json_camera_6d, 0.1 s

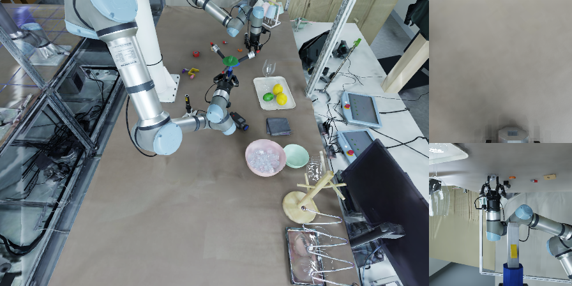R 79 -372 1171, 26 -80 54, -97 -21 15, 20. L 290 -683 1697, 1 58 81, 81 47 -34, 46. Camera 1009, 0 -58 -82
{"right": {"position": [0.079, -0.372, 1.171], "rotation": [0.008, 0.560, 0.829, -0.967, -0.208, 0.149], "gripper": 0.020}, "left": {"position": [0.290, -0.683, 1.697], "rotation": [0.582, -0.663, 0.470, 0.813, 0.470, -0.344], "gripper": 0.046}}

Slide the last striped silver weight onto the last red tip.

{"right": {"position": [0.079, -0.372, 1.171], "rotation": [0.007, 0.560, 0.828, -0.967, -0.208, 0.150], "gripper": 0.000}, "left": {"position": [0.290, -0.683, 1.697], "rotation": [0.582, -0.663, 0.470, 0.813, 0.470, -0.344], "gripper": 0.006}}
